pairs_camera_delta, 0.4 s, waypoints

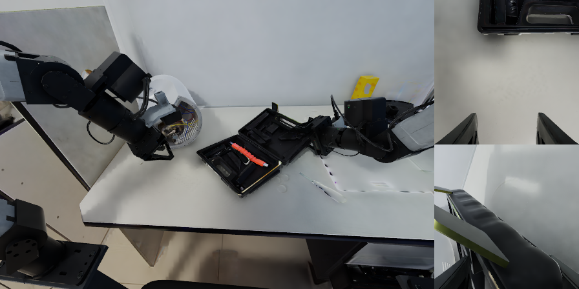R 283 -36 580, -37 -15 92, 49 81 33, 56. L -134 15 445, 44 47 77, 60 48 -64, 45. Camera 413, -6 -77 -64

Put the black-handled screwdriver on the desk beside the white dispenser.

R: position x=+11 y=+32 z=-19 rotation rx=-1.8 ry=-1.3 rz=+3.3 grip=-1 | L: position x=+0 y=+0 z=+0 rotation rx=+0.1 ry=+0.0 rz=-0.1 grip=+1
